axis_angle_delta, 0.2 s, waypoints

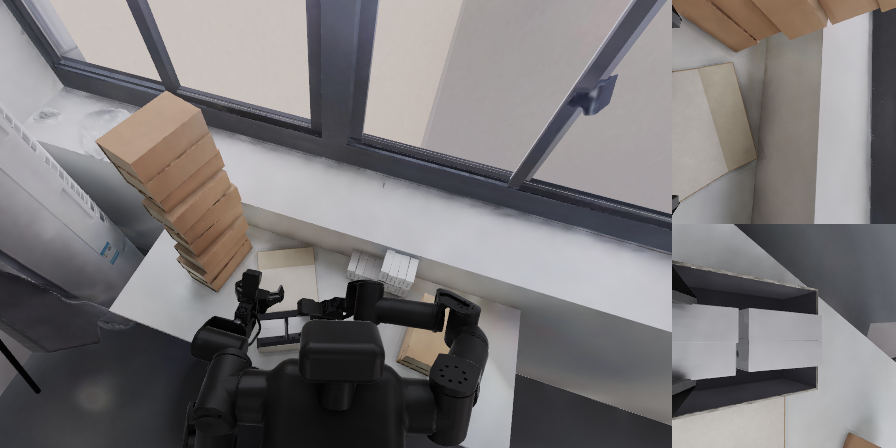R 272 114 78, -11 66 -75, 99 16 0, 52. L 359 235 221, 81 -9 -58, -13 -99 -4, 107. Camera -84 15 1325, 52 0 -85, 5 -100 3

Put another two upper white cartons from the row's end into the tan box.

right position: -0.1 0.0 -0.5; rotation: -0.69 0.62 0.38 0.2; gripper: 4.2
